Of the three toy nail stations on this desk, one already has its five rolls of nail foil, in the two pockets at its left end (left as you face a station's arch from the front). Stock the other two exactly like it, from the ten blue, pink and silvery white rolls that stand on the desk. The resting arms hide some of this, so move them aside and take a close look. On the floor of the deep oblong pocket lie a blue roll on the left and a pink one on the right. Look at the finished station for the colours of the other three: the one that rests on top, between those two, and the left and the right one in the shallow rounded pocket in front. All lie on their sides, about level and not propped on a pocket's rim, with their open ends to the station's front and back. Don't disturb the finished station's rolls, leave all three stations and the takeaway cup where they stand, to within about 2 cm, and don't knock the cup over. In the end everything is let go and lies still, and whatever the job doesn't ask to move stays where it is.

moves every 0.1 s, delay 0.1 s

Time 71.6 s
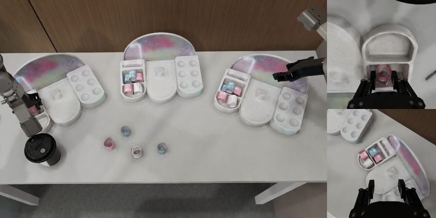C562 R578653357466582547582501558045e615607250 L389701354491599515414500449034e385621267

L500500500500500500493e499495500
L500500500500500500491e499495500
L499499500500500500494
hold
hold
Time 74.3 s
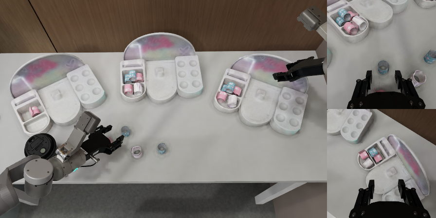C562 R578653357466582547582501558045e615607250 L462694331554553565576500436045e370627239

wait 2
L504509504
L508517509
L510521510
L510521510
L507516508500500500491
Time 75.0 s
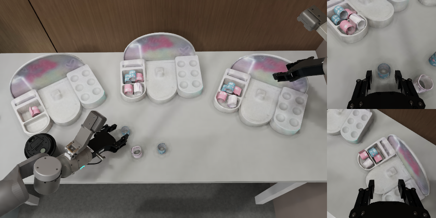C562 R578653357466582547582501558045e615607250 L465700334555553565576500435045e372631243

L505512505500500500491
L503506502500500500474
L502503499499500500478
L500501500499500500487
L500501500500500500491
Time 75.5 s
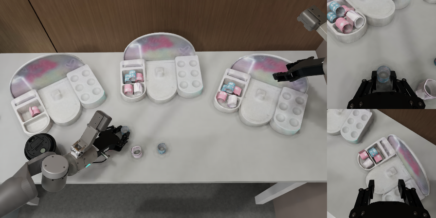C562 R578653357466582547582501558045e615607250 L467703336555553565576500436025e375634246

L500501499500500500491
L500501499500500500491
L500491499
L500482499
L493465503501504504490
L485454504501508507490
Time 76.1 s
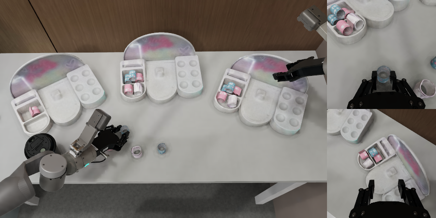C562 R578653357466582547582501558045e615607250 L466699335555555563575500434025e373631245

L465454511503519516490
L448463513504528525490
L434477520505529529490
L435489518504530529490
L436496517503530529490
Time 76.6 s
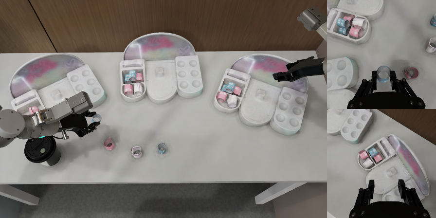C562 R578653357466582547582501558045e615607250 L444685338553575540533526409025e370618244

L438496516504531529490
L439497516504531529490e511495523
L439498515503531529490e512494523
L441500515502531528490
L440504515503531529490
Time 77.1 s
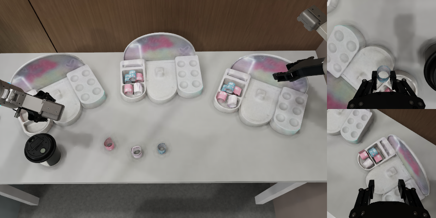C562 R578653357466582547582501558045e615607250 L411685345523595521459529413025e374614254

L441508513503531529490
L443510511502530528490
L461508508501521519490
L478505504500512511490
L491502502500505505490e501493502
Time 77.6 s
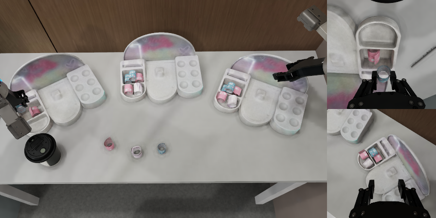C562 R578653357466582547582501558045e615607250 L384689351488597522416502446025e377611259

Le501493501
L500498501
hold
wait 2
L501507500
L500515499
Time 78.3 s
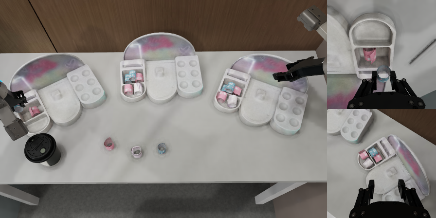C562 R578653357466582547582501558045e615607250 L383689351486597522414500448025e378610260

L500519497
L500519497
L500514499
L499510499
L499505499500500500514
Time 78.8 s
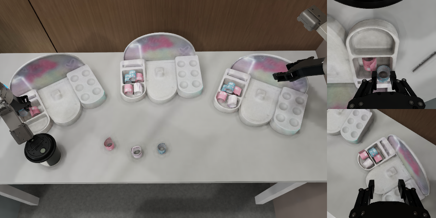C562 R578653357466582547582501558045e615607250 L383696351486596522414500449025e378612260

L499502498500500500505
hold
hold
hold
hold
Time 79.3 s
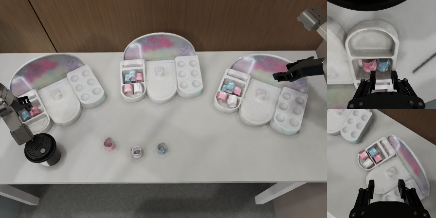C562 R578653357466582547582501558045e615607250 L383697351486596523414500449030e378612260

L500491500
L500482500
L504465501500499498500
L508455499500498497500
L531461494500493487516
L553473487499490477516
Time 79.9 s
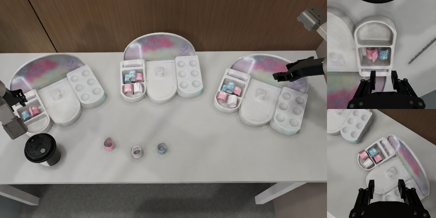C562 R578653357466582547582501558045e615607250 L387684349492598520417504445033e377609258

L562486482497488473510
L565494480495486472500e494497489
L567500478492486473500e495499492
L566500478491486474500
L567500478489485475500
